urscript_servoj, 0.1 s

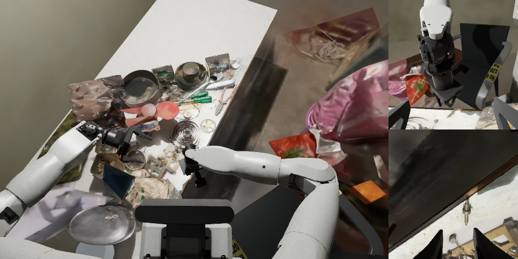R joints -60 -33 93 104 44 36 73, 452 11 59, 8 2 -100, -40 91 -2, 32. L joints 45 70 -64 -103 56 -19 71, 448 182 283, -27 -94 -22, -94 31 -17, 89. Camera 54 -28 1281, 43 2 -90, 2 -100 -2
servoj([-1.0483, -0.5676, 1.6147, 1.8199, 0.7730, 0.6321, 1.2793]) # right
rq_move(164) # right
servoj([0.7849, 1.2139, -1.1134, -1.7906, 0.9811, -0.3242, 1.2425]) # left
rq_move(3) # left

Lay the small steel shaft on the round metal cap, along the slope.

servoj([-1.0212, -0.5622, 1.6029, 1.8069, 0.7983, 0.6545, 1.2649]) # right
rq_move(165) # right
rq_move(1) # left
